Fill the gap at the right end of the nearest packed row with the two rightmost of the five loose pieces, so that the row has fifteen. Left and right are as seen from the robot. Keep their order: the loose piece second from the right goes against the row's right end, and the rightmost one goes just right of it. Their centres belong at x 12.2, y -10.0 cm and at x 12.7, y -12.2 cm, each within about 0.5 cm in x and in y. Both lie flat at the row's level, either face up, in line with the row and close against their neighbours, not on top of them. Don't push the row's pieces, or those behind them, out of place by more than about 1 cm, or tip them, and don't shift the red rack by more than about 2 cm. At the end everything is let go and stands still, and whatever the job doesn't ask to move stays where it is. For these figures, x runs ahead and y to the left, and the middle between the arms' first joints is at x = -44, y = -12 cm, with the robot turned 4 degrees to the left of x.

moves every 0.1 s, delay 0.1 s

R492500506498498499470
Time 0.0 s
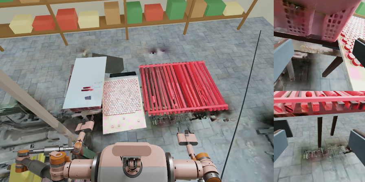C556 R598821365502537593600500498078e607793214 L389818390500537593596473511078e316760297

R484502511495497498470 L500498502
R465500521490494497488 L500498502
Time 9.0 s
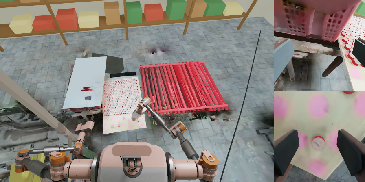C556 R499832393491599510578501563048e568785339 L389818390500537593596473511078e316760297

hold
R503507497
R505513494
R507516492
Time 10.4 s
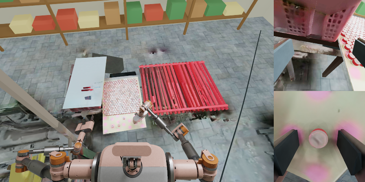C556 R501840389491599511578500563048e572789336 L389818390500537593596473511078e316760297

R500500500500500500464
R500500500500500500483
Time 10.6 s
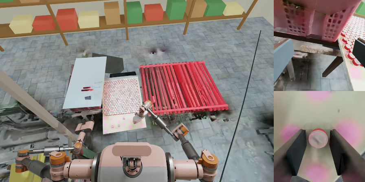C556 R501840389491599511578500563019e572789336 L389818390500537593596473511078e316760297

R500500500500500500493
R500500500500500500493
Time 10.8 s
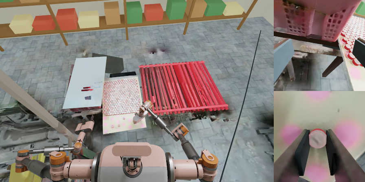C556 R501840389491599511578500563019e572789336 L389818390500537593596473511078e316760297

R500500500500500500493
R501491502
R502482504
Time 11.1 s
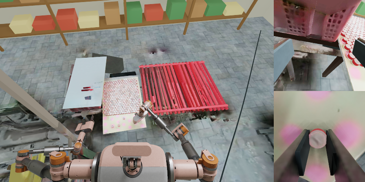C556 R502839389492599510578500563019e573789337 L389818390500537593596473511078e316760297

R509481522
R516482539
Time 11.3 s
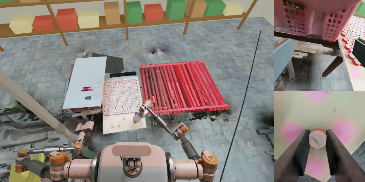C556 R502836390491599510577500563019e573787338 L389818390500537593596473511078e316760297

R513492543
R506503540
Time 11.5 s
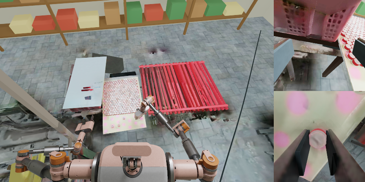C556 R507833402492599511578500563019e573782343 L389818390500537593596473511078e316760297

R500506527
R495504515
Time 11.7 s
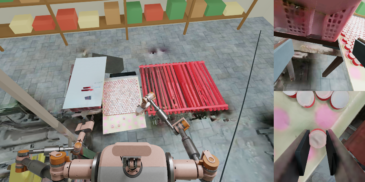C556 R507835408492599510578500562019e572779345 L389818390500537593596473511078e316760297

R496502507
R499500502
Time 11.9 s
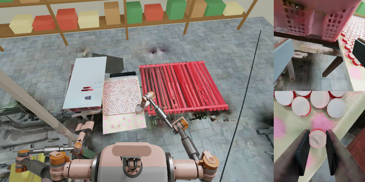C556 R506835409492599510578500563019e571778346 L389818390500537593596473511078e316760297

hold
hold
